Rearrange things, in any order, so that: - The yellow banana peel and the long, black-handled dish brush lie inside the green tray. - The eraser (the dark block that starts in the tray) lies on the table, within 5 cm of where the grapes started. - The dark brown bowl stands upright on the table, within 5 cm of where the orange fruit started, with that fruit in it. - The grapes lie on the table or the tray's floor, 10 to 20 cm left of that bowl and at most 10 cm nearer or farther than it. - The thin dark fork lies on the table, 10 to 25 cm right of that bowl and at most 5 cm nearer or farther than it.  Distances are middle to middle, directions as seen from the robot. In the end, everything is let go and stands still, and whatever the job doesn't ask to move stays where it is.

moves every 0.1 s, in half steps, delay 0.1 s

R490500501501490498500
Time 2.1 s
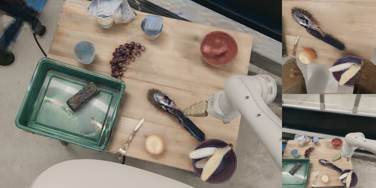C573 R548786312475596490404477515131e572669235

R478498504501480496500
R468518505505452488500
R468538505509426483500
R466548504509420483460
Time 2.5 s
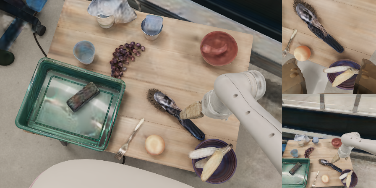C573 R545789312485598488402483488131e570669239

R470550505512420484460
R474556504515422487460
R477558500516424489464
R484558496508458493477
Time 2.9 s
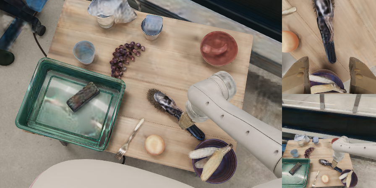C573 R542800313502600495425498434078e569671246

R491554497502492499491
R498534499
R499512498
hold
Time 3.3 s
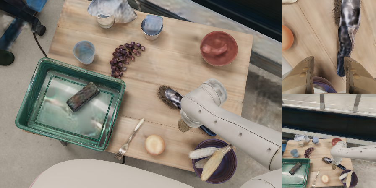C573 R541809313504600498433501426062e569674250

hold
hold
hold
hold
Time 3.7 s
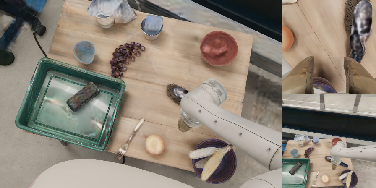C573 R541809313504600498433501426062e569674250

hold
R507486502
R514472504
R547470517500498500500
R574480526500496500500
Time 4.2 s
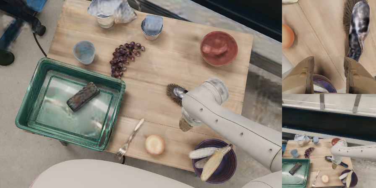C573 R543806314504600498434501425062e569673249

R581498526500498500500
R576510523500498500500
R550524514
R527530507
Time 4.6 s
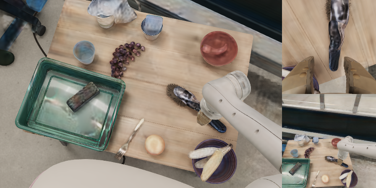C573 R558806319504600498437501423062e573676248

R509520502
R504506501
hold
hold
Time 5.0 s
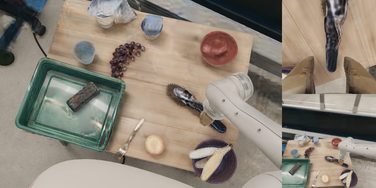C573 R560809319504600498436501423062e574678250

R502514501
R502528501
R501548498
R501560498500502500500
R499556496
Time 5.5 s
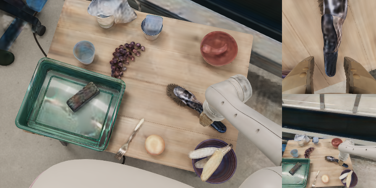C573 R561816320504600499436502423062e575681252

R499548496
R499532498
R499522496
R499510498498500501460
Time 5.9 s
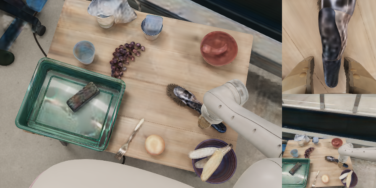C573 R561824319504600498436501424062e576685256

R499504498498500501460
R500500500500500500460
R498498501500500500467
R499498502500500500467
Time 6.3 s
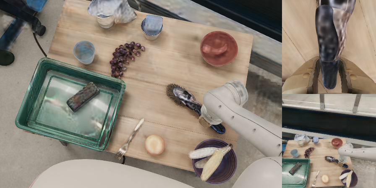C573 R561825319504600498436501424033e576686257

R498498501500500500467
R500488500
R500478500
R499462502
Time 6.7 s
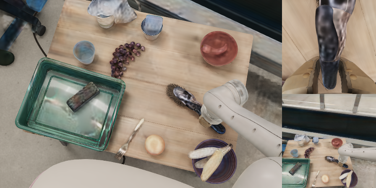C573 R561824319504600497436501424033e576685256

R501450502
R501452504
R501460504
R501478504
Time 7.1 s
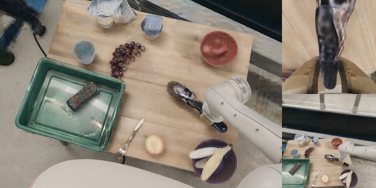C573 R561816319504600497436501423033e575681253

R501490504
hold
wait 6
R498478501
R496456499
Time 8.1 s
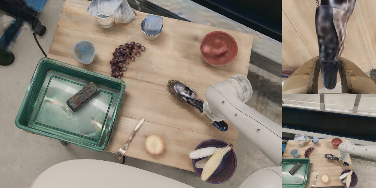C573 R561813319504600497436501423033e574679251

R459442502
R425442501502496499490
R394456500500484500490
R383470499500478500490
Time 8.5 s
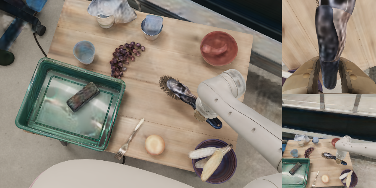C573 R551802319504600498437501422033e570674249

R376482497500474500490
R378488496500474500490
R378494496500474500490
R376496497500474500490
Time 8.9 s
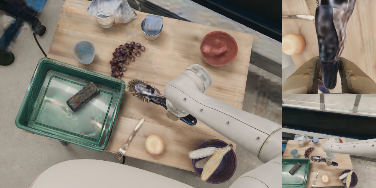C573 R526798319504600499451501413033e563671254

R376498497499474498490
R376498497499472498490
R376500495500472500490
R376502495500474500490
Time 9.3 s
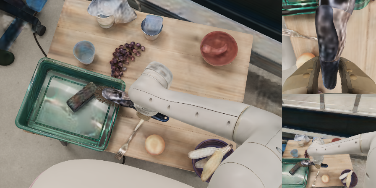C573 R502797319504600500467501405033e554671265

R376502495500474500490
R374500496500474500490
R376502495500474500490
R374502496500474500490
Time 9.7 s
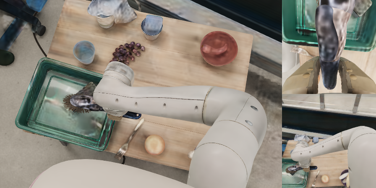C573 R478797318505600501485501401033e542674277

R378522496498474501490
R382540497498474501490
R419578495499484498490
R451604496500492500490
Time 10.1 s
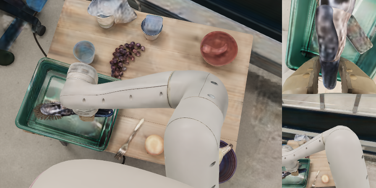C573 R455802319504600502502502400033e528679290

R483602492
R496588493
R501556496
R502530493
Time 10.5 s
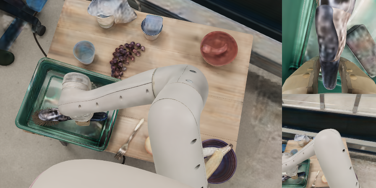C573 R450820319504600502504501400033e520688299

R501514498
R501512498
R499508498499498498517
R499506498499498498517
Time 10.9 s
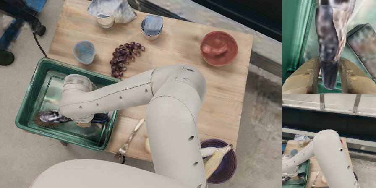C573 R450822319504600501504501400034e520690301

R499504498500500500514
R501504498
R501504498
R502504499
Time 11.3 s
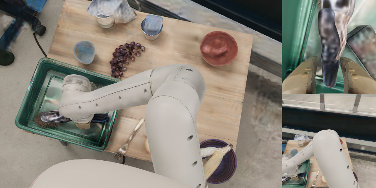C573 R450823318504600501505501400049e519690301

hold
hold
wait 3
R502476499
R502450499
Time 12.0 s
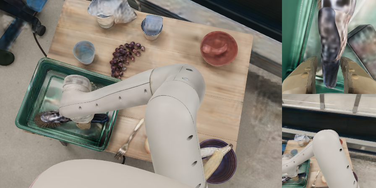C573 R450822318504600501505501400049e520689300

R522418496
R543402491
R581414486501496498500
R604434480502492493500
